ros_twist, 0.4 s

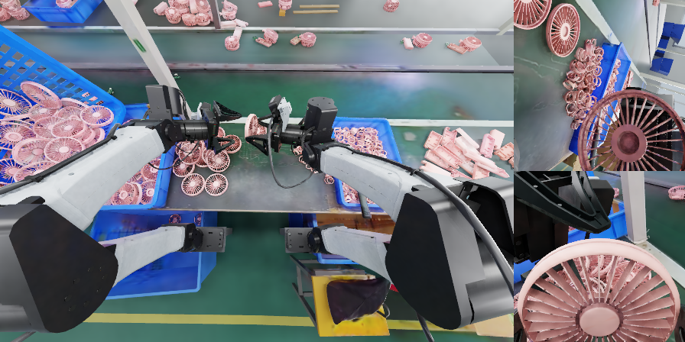R 326 2 180, 29 94 -19, 92 -33 -22, 88. L 333 72 172, 34 -85 -41, 31 -31 90, 98. Camera 50 -5 554, 35 0 -94, 1 -100 0

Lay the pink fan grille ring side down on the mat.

right_twist: {linear: {x: -0.001, y: 0.001, z: 0.000}, angular: {x: 0.01, y: 0.00, z: 0.00}}
right_gripper: {position: 0.047}
left_twist: {linear: {x: 0.007, y: -0.018, z: -0.011}, angular: {x: -0.41, y: 0.10, z: 0.06}}
left_gripper: {position: 0.098}
